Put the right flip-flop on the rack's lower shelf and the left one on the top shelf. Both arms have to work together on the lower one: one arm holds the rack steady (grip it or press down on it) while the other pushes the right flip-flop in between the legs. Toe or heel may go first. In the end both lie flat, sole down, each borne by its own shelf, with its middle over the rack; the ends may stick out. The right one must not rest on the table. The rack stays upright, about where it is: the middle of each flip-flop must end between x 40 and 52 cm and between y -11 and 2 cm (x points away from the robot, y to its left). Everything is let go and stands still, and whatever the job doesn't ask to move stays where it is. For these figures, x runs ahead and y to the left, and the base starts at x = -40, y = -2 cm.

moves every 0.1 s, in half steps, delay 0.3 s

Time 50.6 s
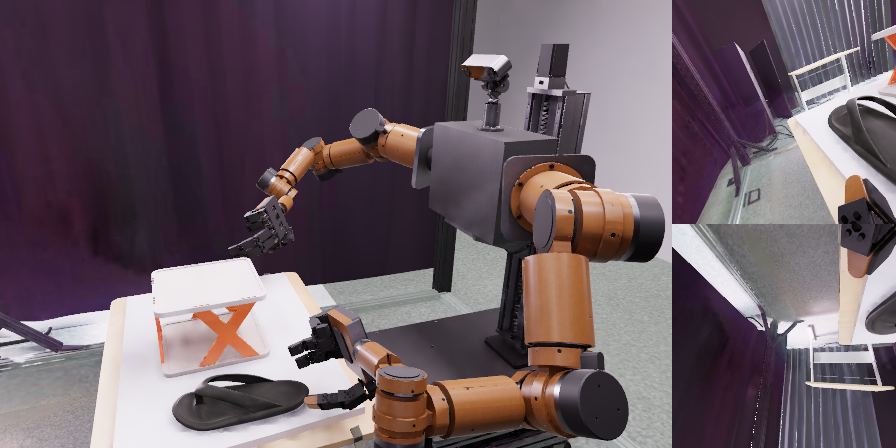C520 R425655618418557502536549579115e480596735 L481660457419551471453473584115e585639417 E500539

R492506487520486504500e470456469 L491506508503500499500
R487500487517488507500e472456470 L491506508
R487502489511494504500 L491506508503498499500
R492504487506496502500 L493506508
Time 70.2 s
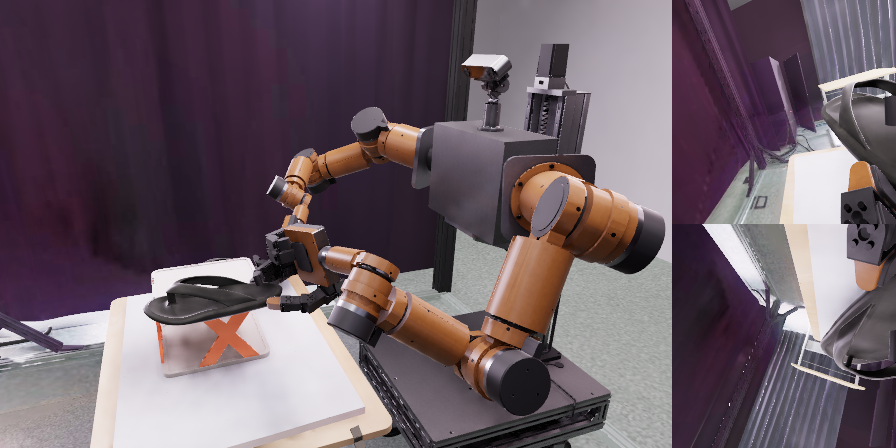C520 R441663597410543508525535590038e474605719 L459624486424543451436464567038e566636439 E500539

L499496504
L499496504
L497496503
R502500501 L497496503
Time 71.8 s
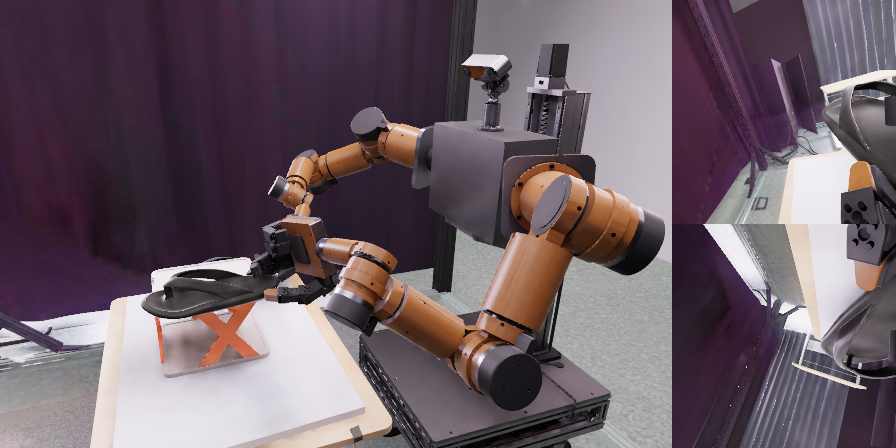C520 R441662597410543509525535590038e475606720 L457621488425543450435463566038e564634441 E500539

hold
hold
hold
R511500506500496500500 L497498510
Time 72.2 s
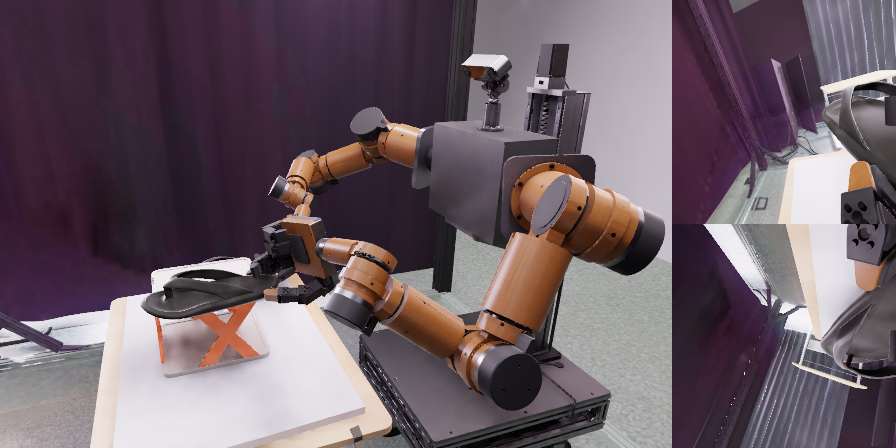C520 R441662597410543509526535590038e475606721 L457621488425543450435463566038e563634442 E500539

R520500511500492500500 L494496517497498501500
R519500512502494501500 L492494518
R521500513502494501500 L492494518
R522502511501492498500 L494496519499502502500
R519502512501494498500 L494496519
R519500512500494500500 L492496518
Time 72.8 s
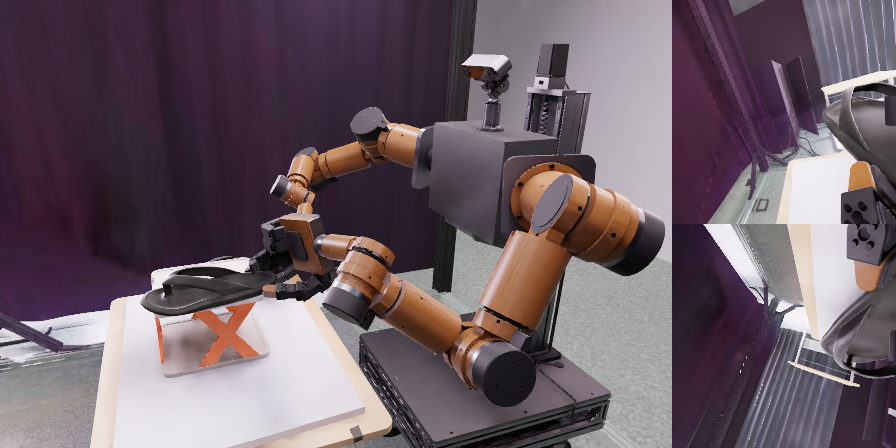C520 R447662599410543504520535592038e475603723 L456620492425542448434464566038e562633444 E500539

R522500511500492500500 L492498518499500502500
R521500513502494501500 L492500518
R519500512502494501500 L492500518
R520502511501492498500e496478507 L492500518
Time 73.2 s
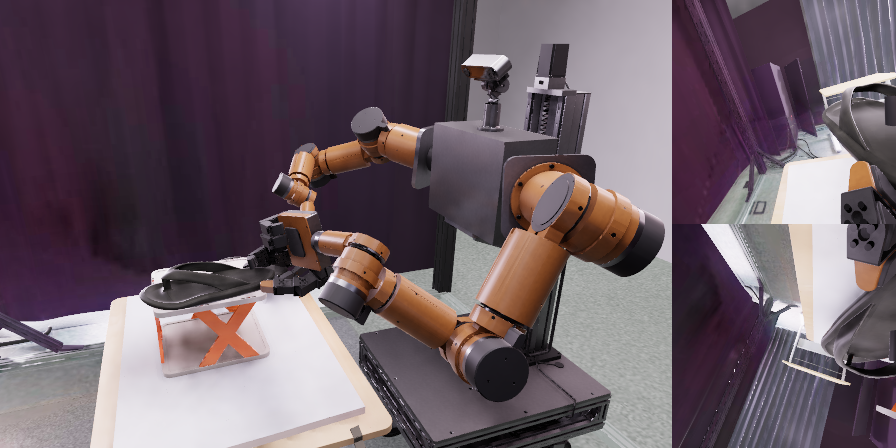C520 R451662602410544499515534593038e475600725 L454619496424540449435463567038e561632447 E500539

R519502512501494498500 L492502518
R519500512500494500500 L493504517
R522500511500492500500 L492504518
R521502513502494501500 L494504519
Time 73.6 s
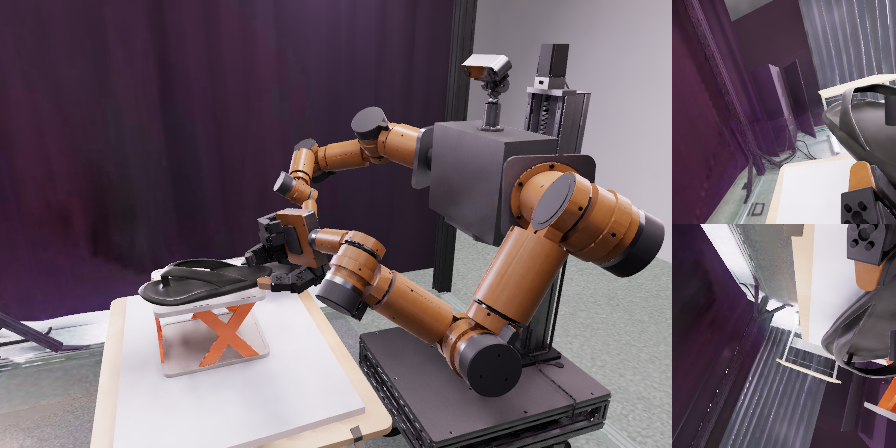C520 R456663604410544495511534594038e475596727 L452620500424540449435463567038e560632449 E500539

R521500513500494500500 L494502519
R521500513501494498500 L492502518
R519502512502494501500e497480503 L492504518
R520500511500492500500 L492504518
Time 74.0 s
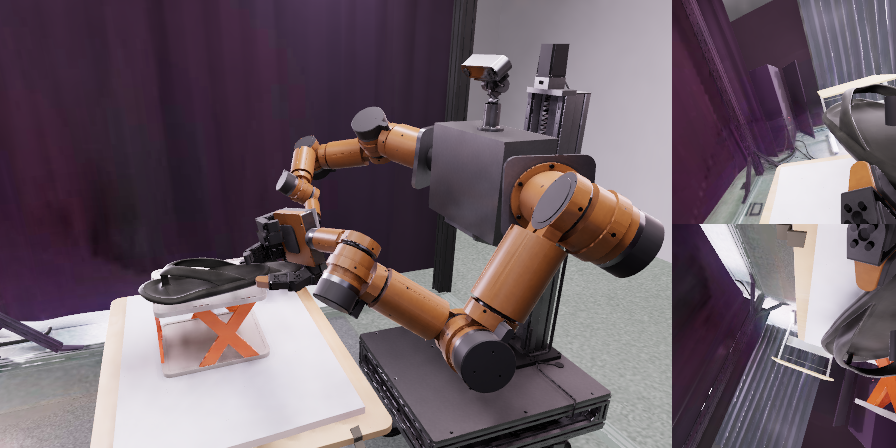C520 R461663607411544489506534594038e475594729 L451621504424540449435463567038e560631452 E500539

R519502512501494498500 L492504518
R519500512500494500500 L492504518
R522502511501492498500 L492504518501500498500
R522502511500494500500 L492504518
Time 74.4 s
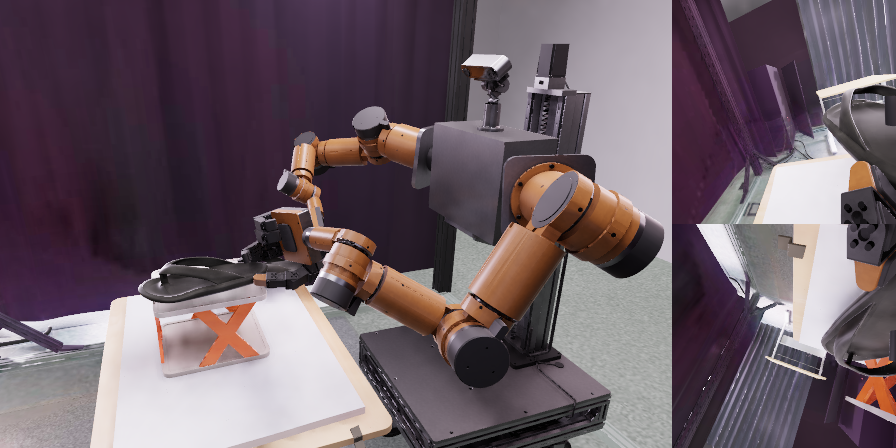C520 R466663609412545485501533594038e475591731 L449622508424540449435463567038e559630455 E500539

R519500512500494500500 L492502518
R522502511503492499500 L492502518
R518498508502492501500 L492504518
R517498506500494500500 L492504518
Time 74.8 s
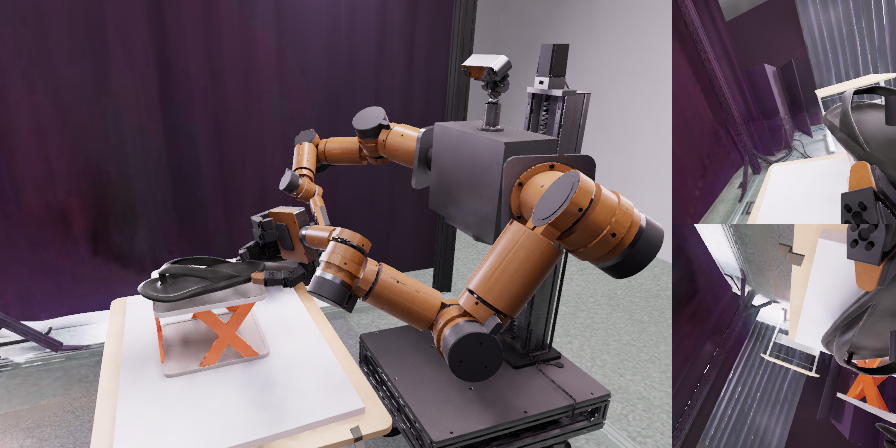C520 R471663612413546480496533594038e475589732 L447623512424541449435464567038e558629458 E500539

R516500503500494500500 L492504518501500498500
R517502499500492500500 L492504518
R514500496500492500500 L492502518
R513502494500494500500 L492502518
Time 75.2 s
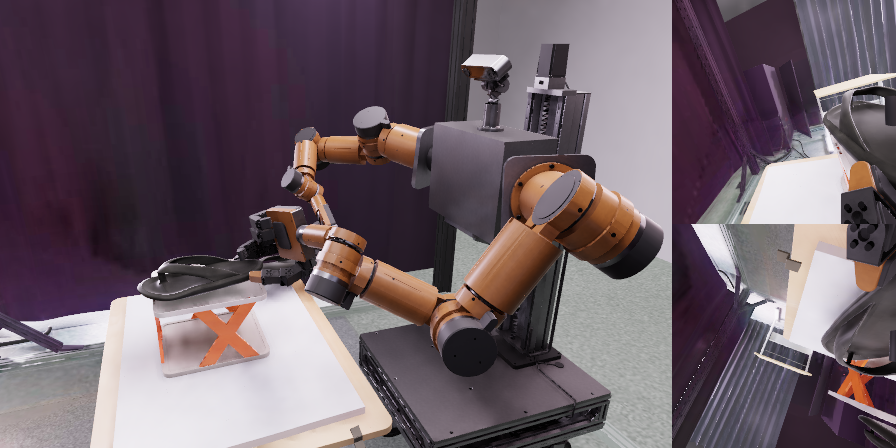C520 R475663613415546476491532594038e475587733 L445624516425541449435464567038e557628461 E500539

R510502489499492502500 L492504518
R511502485500492500500 L493504517501502498500
R508500482500492500500 L493504517
R507500479500492500500 L492502518
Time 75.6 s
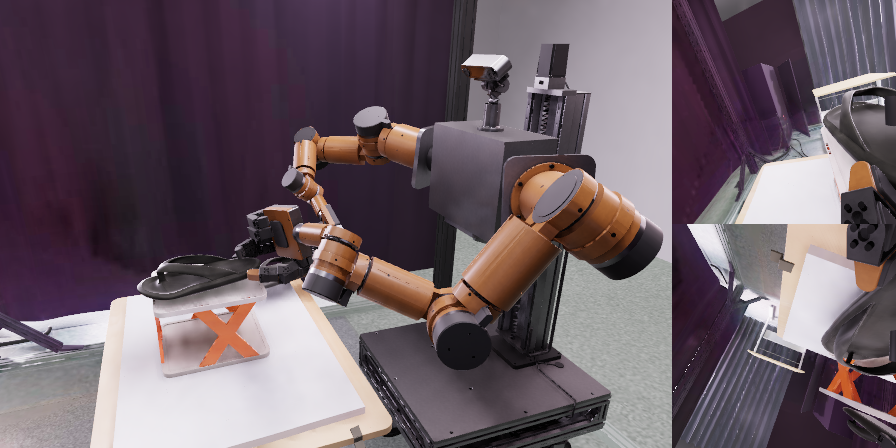C520 R478664612416546471485533593038e474587731 L443624520425541449435464567038e556626464 E500539

R505500477499492502500 L494504517
R507502477498492499500 L493506515501500496500
R507502477500492500500 L494508513
R504500487 L496502507
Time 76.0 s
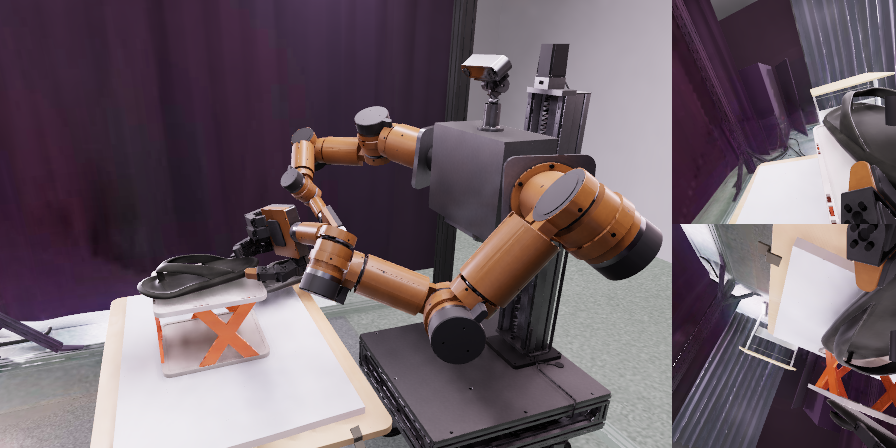C520 R480664607418545465479533592038e472587727 L441625523425542449435464567038e555624467 E500539

R502498488499496502500 L496504505503500497500e494494492
R503502484498494499500 L496506505e492492491
R505502485 L497506503501500498500
R504502487500496500500e490492480 L499506504501500496500
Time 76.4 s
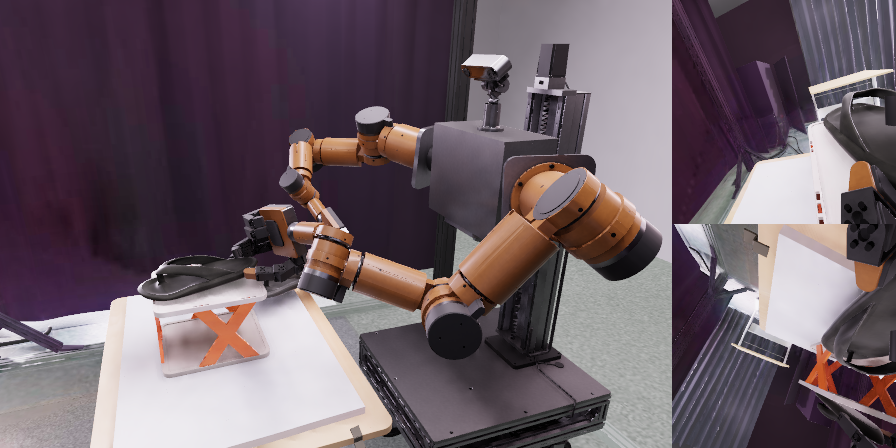C520 R481664603419545462475533591038e470587723 L440627525426545450434465567038e554623468 E500539

R504500487500494500500e488490477 L499506504501500496500
R502500488 L497506503501500496500
R501500490499496502500 L497504503
R503500490 L499504502501500496500
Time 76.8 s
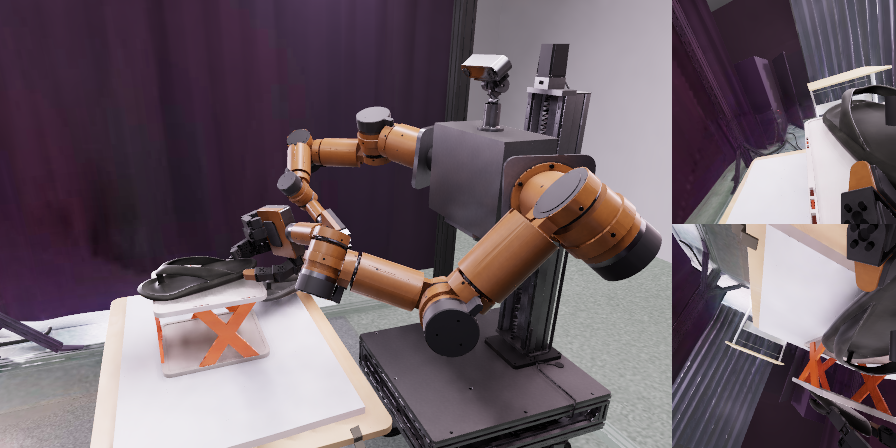C520 R482664600421545458472533590038e468587719 L440628526427547450433466566038e553622468 E500539

R503500490500498500500 L499504502e492492491
R502500492500496500500 L497502501e493494489
R501500492 L497504501501500498500
R501500492 L497504501
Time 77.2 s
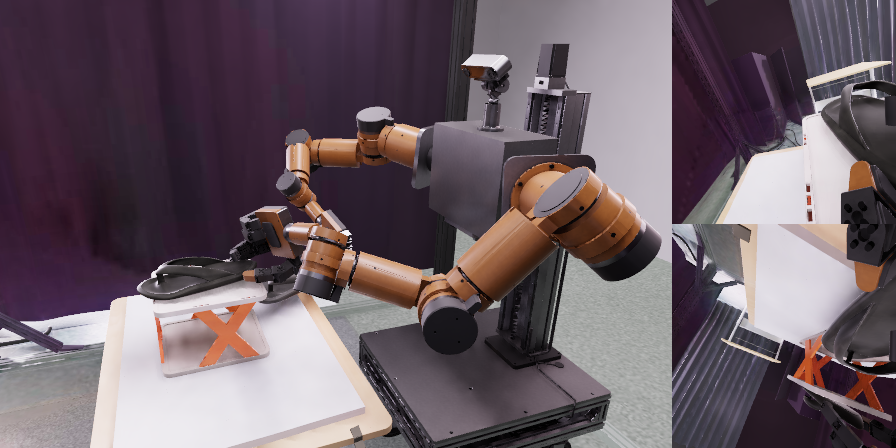C520 R482664598422545456469533589038e467587716 L439629527428549451432467566038e553621468 E500539

R502500494500498500500 L500502500501500498500
R501500496 L500502500
R501500496 L497502501501500498500
R502500494500498500500 L499502502
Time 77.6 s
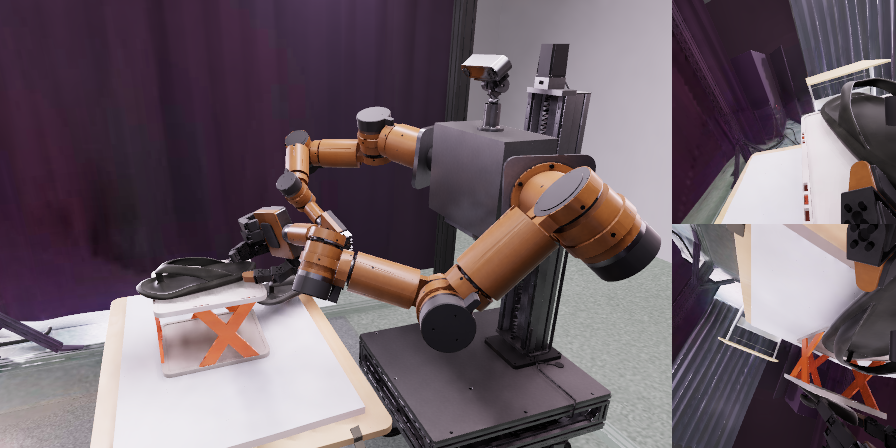C520 R483664597423545455468533589038e467587715 L439630527429550451432468566038e552620467 E500539

R502500494 L500502500
R501500496500498500500 L500502500501500498500
R501500496 L500502500
R499500496502498501500 L497502501
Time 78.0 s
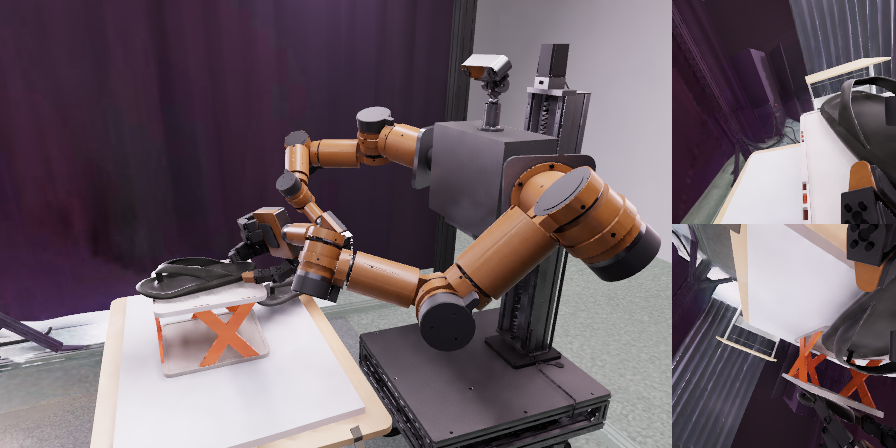C520 R483665596423544454467534588038e467588714 L439630527429551451432468566038e552619467 E500539

R499500496 L499502502501500498500
R501500496502496501500 L500502500e499482491
R501500496 L498502499e499484491
R501496496 L500500500501500496500
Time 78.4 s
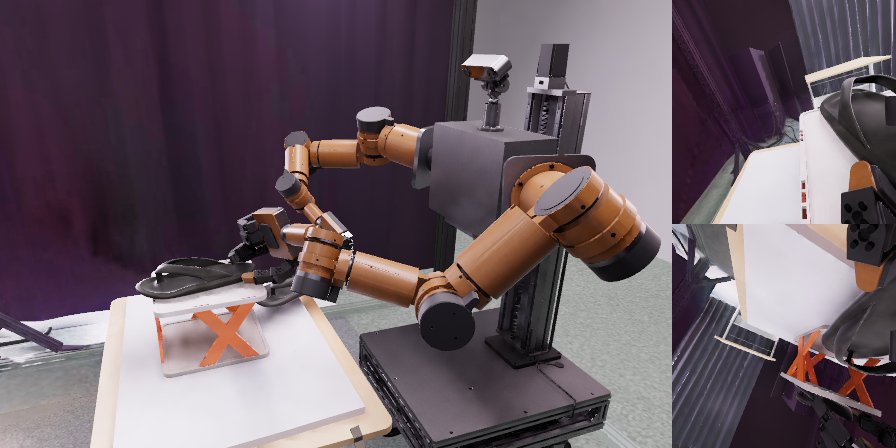C520 R483665595423544453466534588038e466588713 L439631527430552451431469566038e551618467 E500539

R501500496
hold
hold
hold
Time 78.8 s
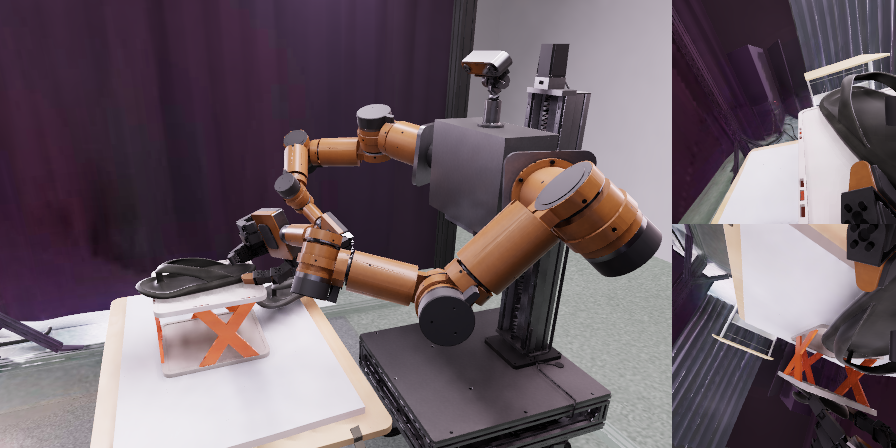C520 R484665594424544452464533587038e466586711 L438632527430553452431469566038e551617466 E500539

hold
L505496504500500500540
L511492506500500500540
L515490505500500500540
L517488506500500500539
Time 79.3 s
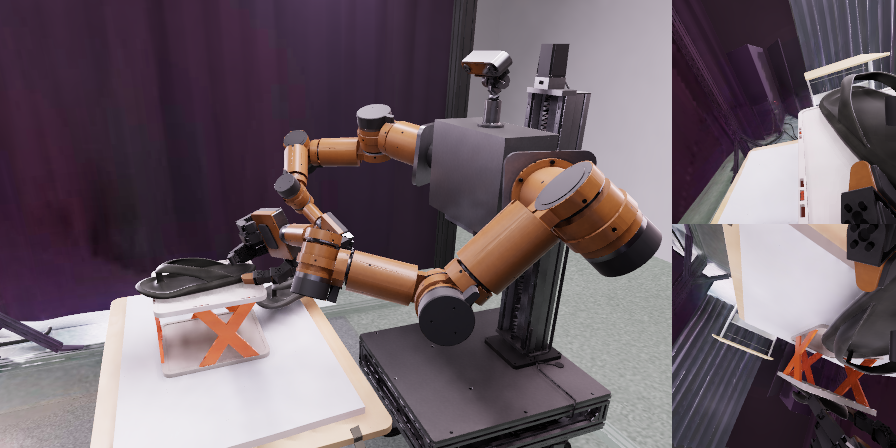C520 R484665594424544452465533587038e466586711 L439631528431553452431469565065e551617466 E500539

L519488506500500500518
L519488506
L513490504
L510492503
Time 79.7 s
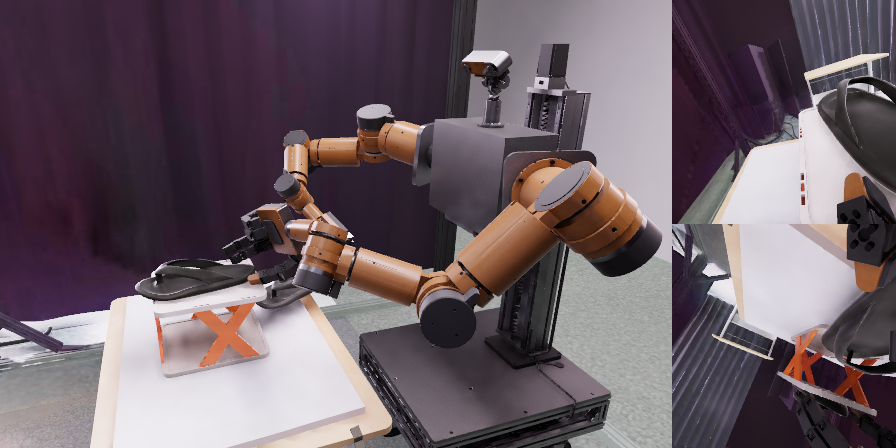C520 R484665594424544452465533587038e466586711 L443629529431554452431469565116e552618466 E500539

L504496501
hold
hold
hold
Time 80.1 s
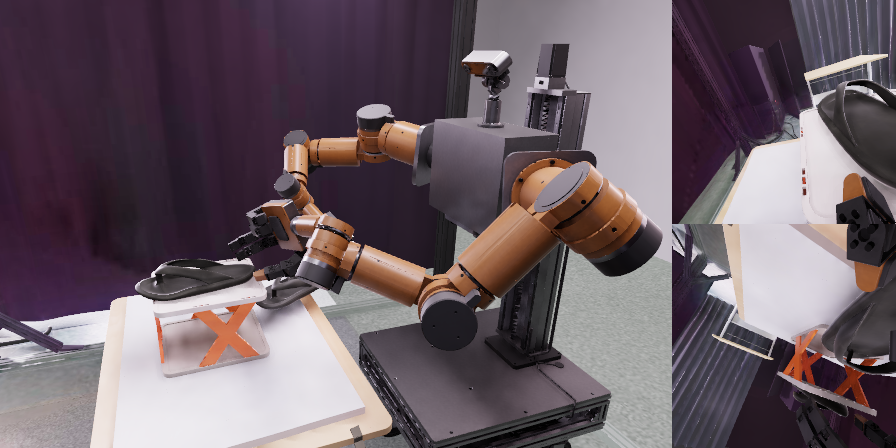C520 R484665594424544452465533587038e466586711 L445627530431554452431469565116e553619465 E500539

hold
L500500500499500496500
L500502500497500489500
L500500500497500489500
L500500500499500489500
L498502499499500489500
L498500499499500489500
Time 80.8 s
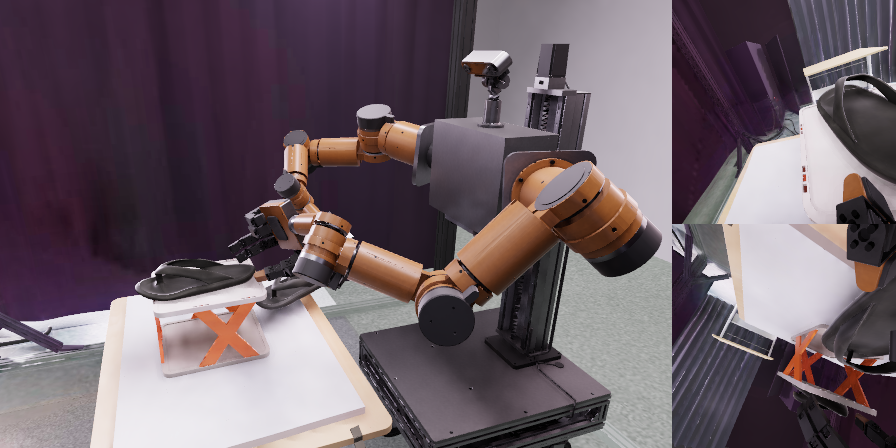C520 R484665594424544452465533587038e466586711 L445628530434557451429474566116e551616466 E500539

L500500500500500494500
L500502500
L502504501
L502504501
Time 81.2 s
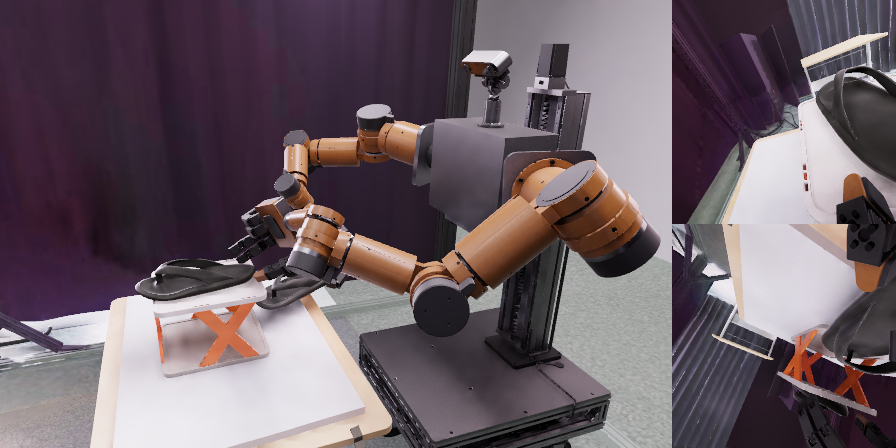C520 R484665594424544452465533587038e466586711 L445628530438561451428479566116e549613466 E500539

hold
L502504501
L500506500
L500500500
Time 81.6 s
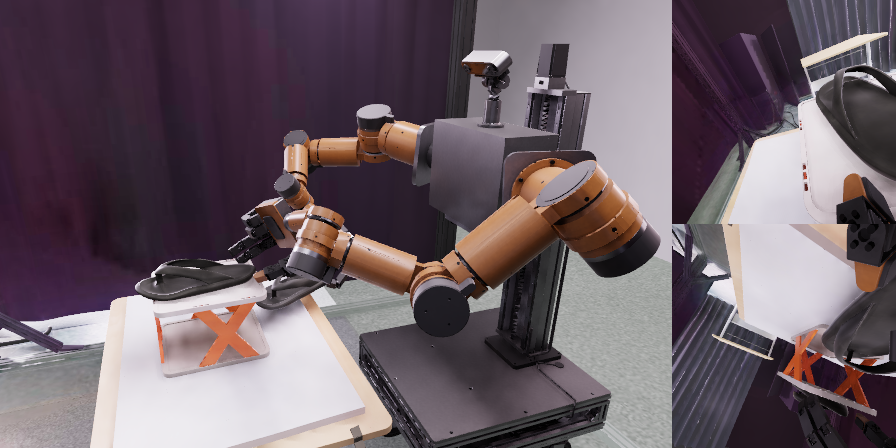C520 R484665594424544452465533587038e466586711 L445629530438561451428479566116e549613467 E500539

L500500500500500500500
hold
hold
hold
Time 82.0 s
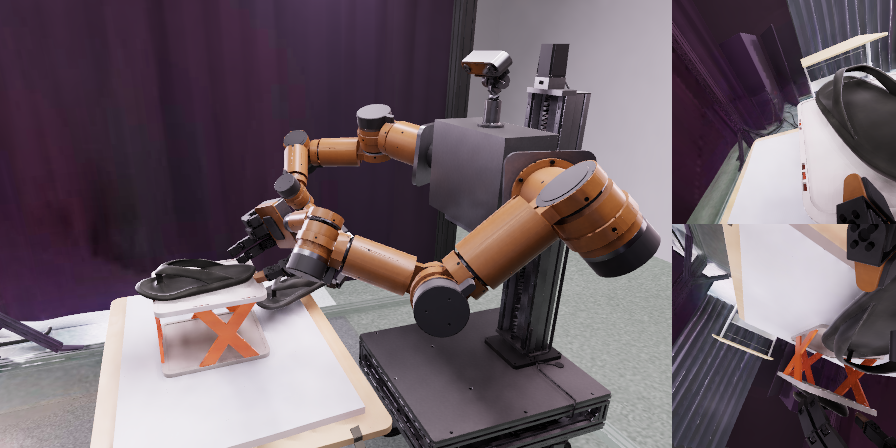C520 R484665594424544452465533587038e466587711 L444629530437560451428478566115e549613467 E500539

hold
R495500490
R490502478500504500500 L502504501
R491502476500506500500
R492502479500504500500
R490502478498504499500
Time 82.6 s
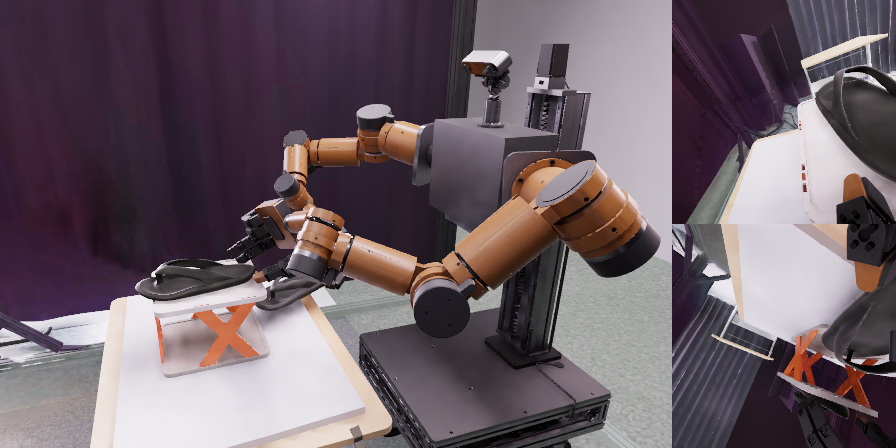C520 R482665592423544454466533588038e466587709 L444629530437560451428478566115e549613467 E500539

R491502476498506499500
R491502476500506500500e495498475
R491502476500506500500e494496473
R490504478
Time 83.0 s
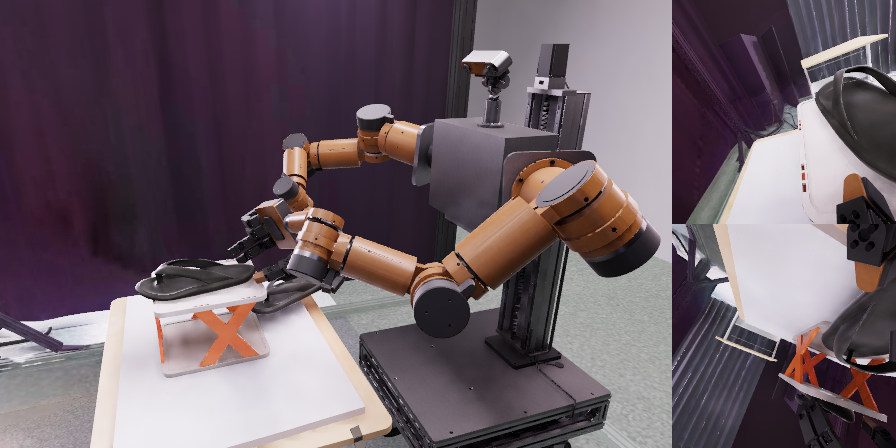C520 R480666587421544457470534589038e465589705 L444629530437560451428478566115e549613467 E500539

R492502479500504500500
R490502478500506500500
R491502476501506498500
R491502476500506500500
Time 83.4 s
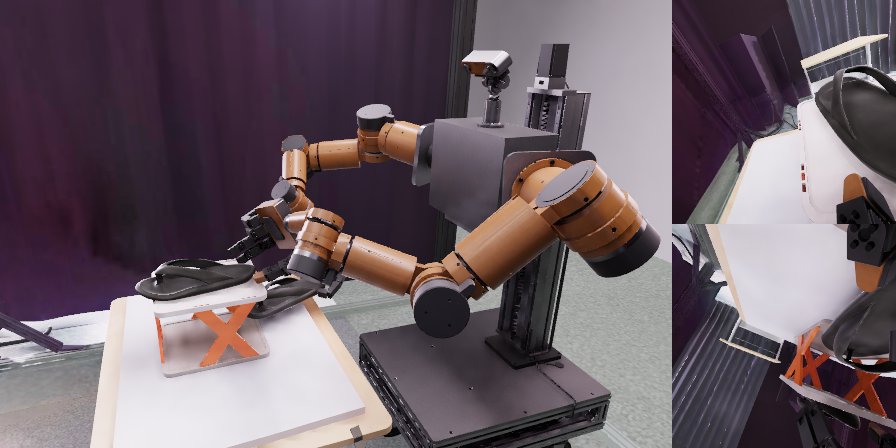C520 R478666582420544460473534590038e465590700 L444629530437560451428478566115e549613467 E500539

R490502478
R490502478500504500500
R491502476500506500500
R493502477500506500500
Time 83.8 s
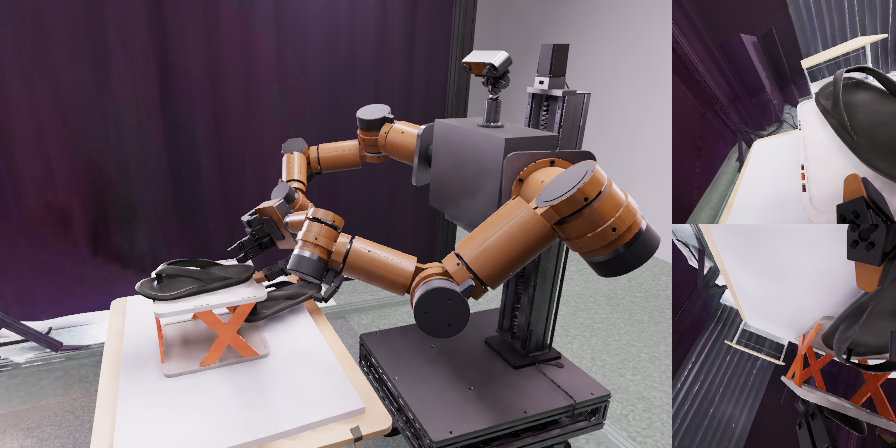C520 R475667577418544463477534591037e465592697 L444629530437560451428478566115e549613467 E500539

R490502478500506500500
R490502478501506498500
R490502478500506500500
R490502478500504500500 Le497494491
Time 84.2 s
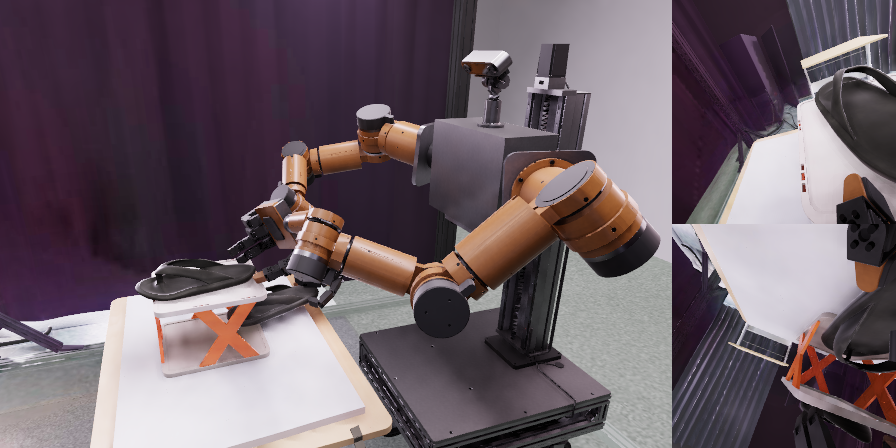C520 R473668571416544467482534592037e465594693 L444629530437560451428478566115e549613466 E500539

R490502478501504498500 Le497494491
R489502475500506500500
R489502475500506500500
R490502478500506500500
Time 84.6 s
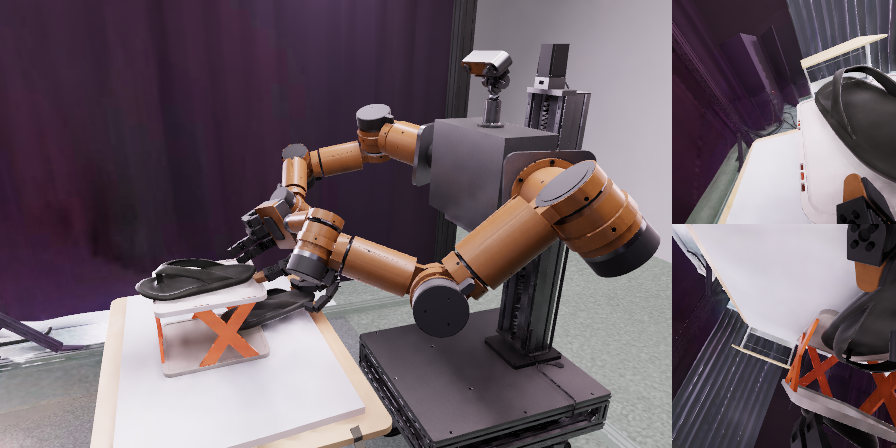C520 R471669567416545471486533593037e466596688 L444630530437560451428478566115e549613466 E500539

R490502478500506500500
R490502478501504498500
R488502477501504498500
R488502477500506500500
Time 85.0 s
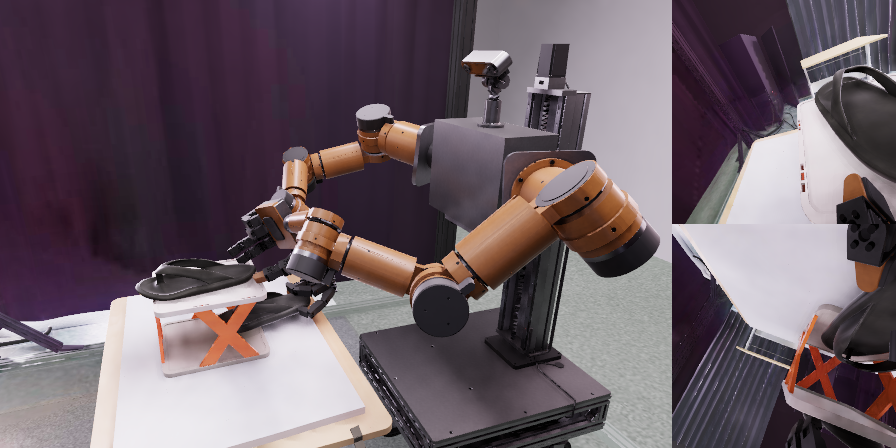C520 R468669562414545475490533594037e467597684 L444630530437560451428478566115e549613465 E500539

R490500478500506500500
R488502477500504500500
R486502479500504500500
R487500481500504500500
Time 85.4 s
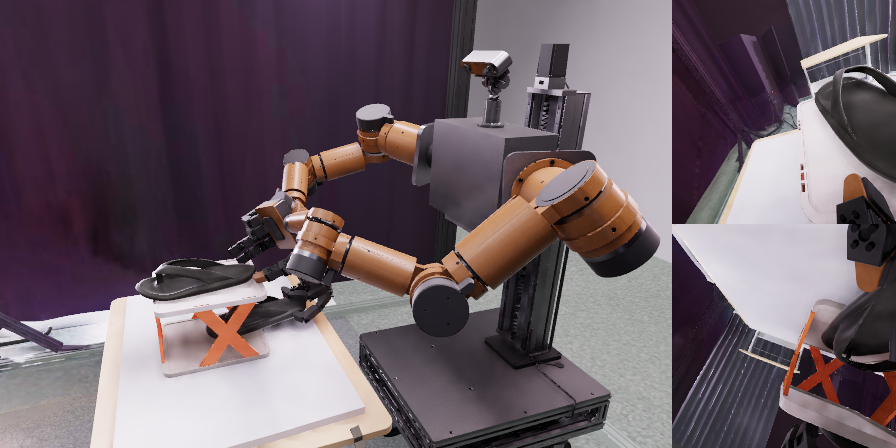C520 R465670557414546479495533594037e468599679 L444630530437560451428478566115e549613465 E500539

R485500482500504500500
R483500482500504500500
R483500482500504500500
R482502484
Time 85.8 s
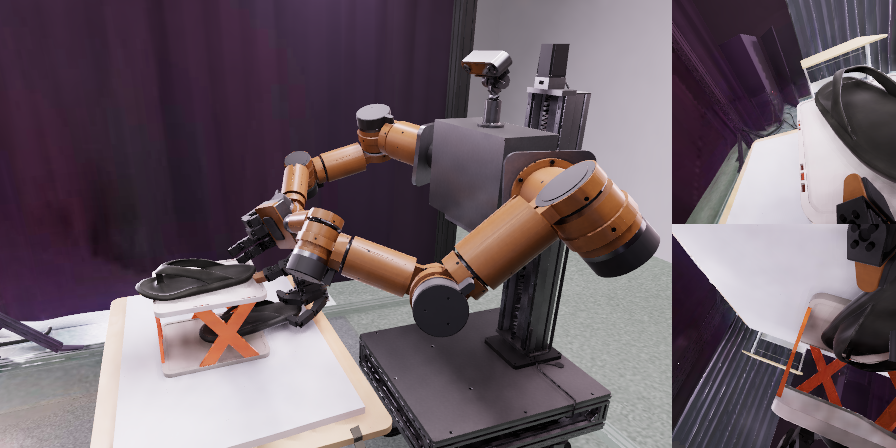C520 R462670552413546482498533594037e469599675 L444630530437560451428478566115e549613465 E500539

R481502486500502500500
R490500493
R492498493500502500500
R487500489
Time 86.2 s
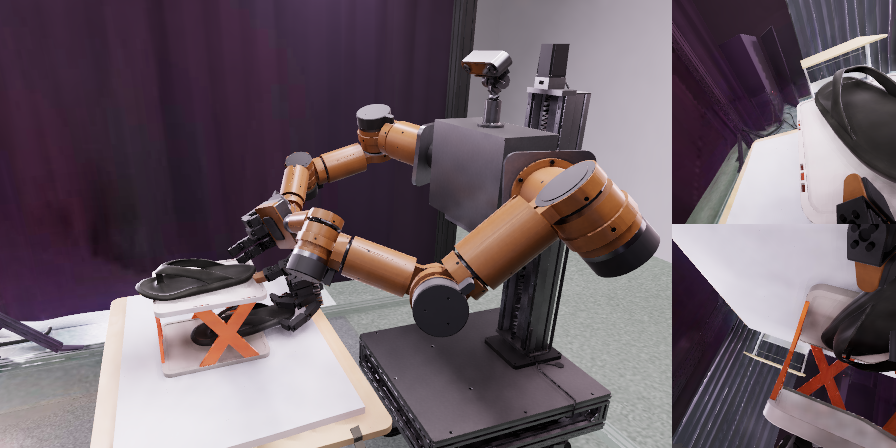C520 R457671549413546484500533594037e470599671 L444630530437560451428478566115e549613465 E500539

R487500489500502500500
R488500490
R490500491500502500500
R490500493
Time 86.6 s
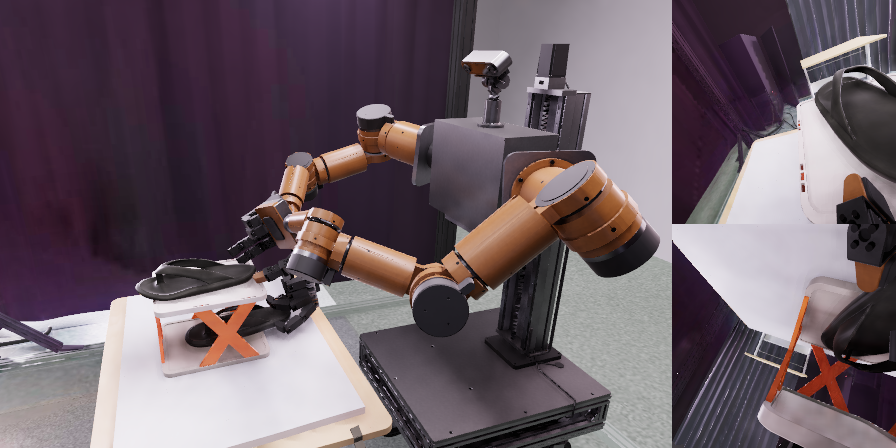C520 R455671547412546486502533594037e471599669 L444630530437560451428478566115e548613465 E500539

R492500493
R492500493500502500500
R493500496
R493500496
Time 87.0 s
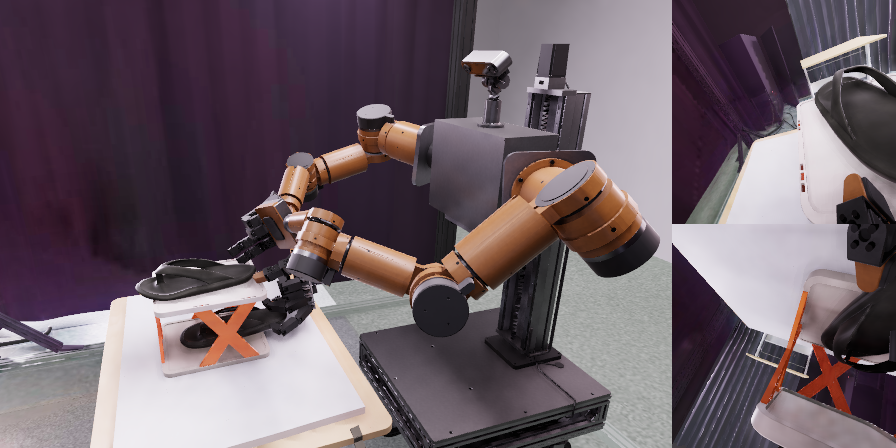C520 R453671545412546487503533594037e471599666 L444630530437560451428478566115e548613465 E500539

R493500496
R495498494
R495498494500502500500
R497498497
